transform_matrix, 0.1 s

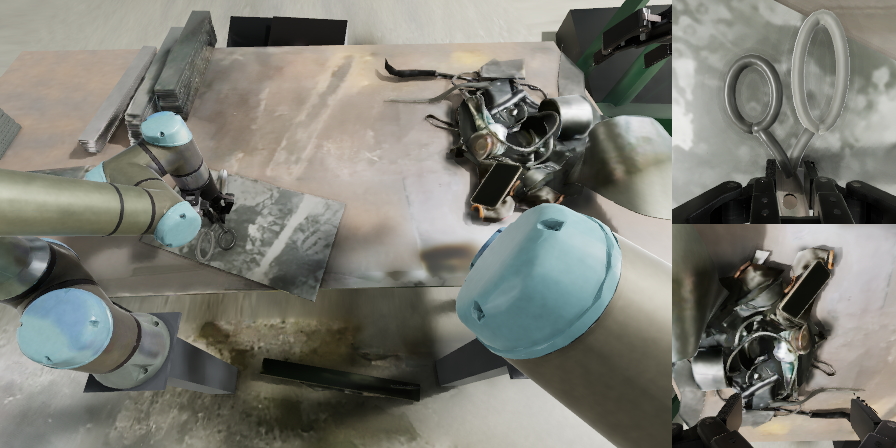R 375 -497 415, 46 3 -89, 1 100 3, 88. L 328 311 19, 0 0 -100, -6 100 0, 24. Camera -139 6 745, 52 -1 -86, -3 -100 0
right matrix: -0.888 0.006 0.459 0.375 0.021 0.999 0.027 -0.497 -0.459 0.034 -0.888 0.415; gripper: 0.088
left matrix: -0.998 -0.063 -0.001 0.328 -0.063 0.998 0.003 0.311 0.000 0.003 -1.000 0.019; gripper: 0.024

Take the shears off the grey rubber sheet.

left matrix: -0.998 -0.063 -0.001 0.327 -0.063 0.998 0.003 0.311 0.000 0.003 -1.000 0.020; gripper: 0.000
